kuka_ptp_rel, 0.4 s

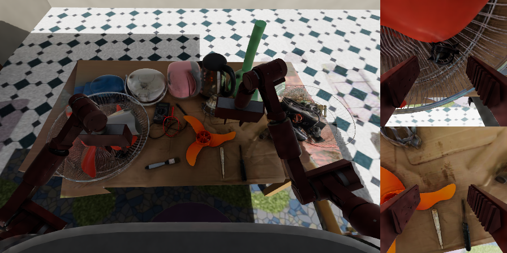R joints 141 -88 -113 -86 12 118 34, 518 -174 120, 20 -6 -98, -18 -98 2, 56. L joints 56 78 -53 -103 -29 118 -44, 414 302 76, -1 0 -100, -1 -100 0, 54. Base. Head 0 58. Camera 103 1 754, 53 0 -85, 0 -100 0

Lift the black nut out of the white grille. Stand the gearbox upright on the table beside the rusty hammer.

R: PTP_REL {A1 8.83, A2 -5.50, A3 -2.56, A4 18.11, A5 -6.21, A6 -13.36, A7 5.51}
R: GRIP(71.1)
L: GRIP(54.2)
